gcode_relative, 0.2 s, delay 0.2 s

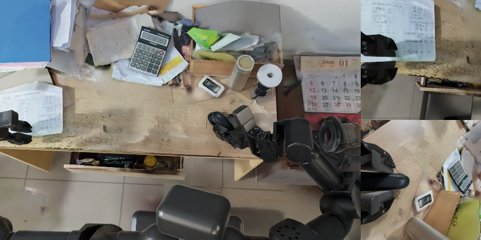R 433 -106 64, 54 44 -71, 63 -77 0, 39. L 362 608 46, 12 -32 -94, -98 -17 -7, 10. Camera 69 39 1147, 32 1 -95, 4 -100 0

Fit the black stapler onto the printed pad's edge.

T1 G91 G1 X-3.5 Y9.7 Z0.0 A0.3 B0.3 C2.2 S0.0
T2 G91 G1 X-7.4 Y-8.5 Z0.9 A-0.1 B-0.1 C-1.9 S0.0
